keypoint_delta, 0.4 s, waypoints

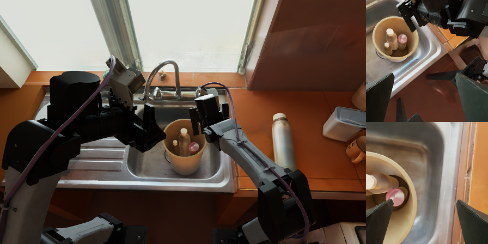R 90 714 464, 4 67 74, 99 -13 6, 86. L -89 451 287, 65 51 55, 73 -25 -63, 84. Camera 872, -2 83 56, 100 2 0

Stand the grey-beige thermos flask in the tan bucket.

R652437493520542459528538439 L500500500503499498497501504
